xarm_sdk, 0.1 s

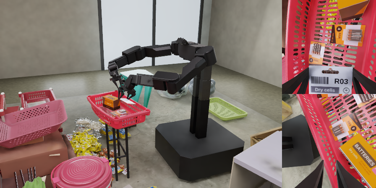R 543 -149 158, -19 46 -87, 93 -20 -30, 23. L 566 40 139, 39 -25 -89, -90 -32 -30, 75. Camera 1013 1695 797, -31 -89 -34, -94 33 0
right.set_servo_cartesian([543.1, -148.8, 157.6, -160.8, -22.8, 70.3])
right.set_gripper_position(192)
left.set_servo_cartesian([566.1, 39.7, 138.7, -161.1, -20.3, -77.0])
left.set_gripper_position(639)

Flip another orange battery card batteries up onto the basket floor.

right.set_servo_cartesian([543.2, -148.8, 157.6, -160.8, -22.8, 70.3])
right.set_gripper_position(200)
left.set_servo_cartesian([565.8, 46.7, 167.7, -155.6, -17.9, -87.4])
left.set_gripper_position(534)
